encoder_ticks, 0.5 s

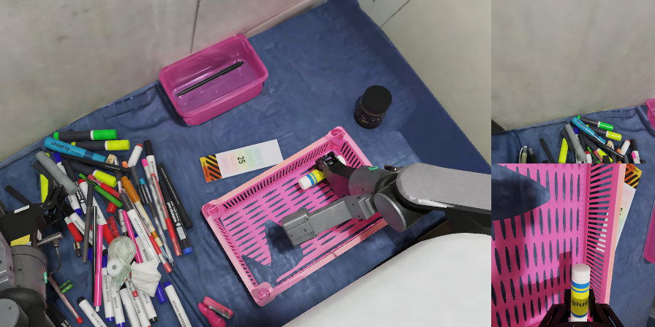R joints -24 49 -25 -126 -52 42 43, 301 -226 58, 53 0 -85, 85 -1 53, 20. L joints 8 17 3 -126 -23 60 6, 462 206 221, 79 -14 -59, -17 -99 1, 70. Camera 124 51 900, 30 -19 -94, -54 -84 0
1771,2608,1760,618,1455,2525,2538,20,2145,2236,2087,616,1791,2735,2119,70

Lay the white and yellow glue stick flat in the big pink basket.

1810,2574,1741,682,1453,2495,2523,7,2145,2236,2087,616,1791,2735,2119,70
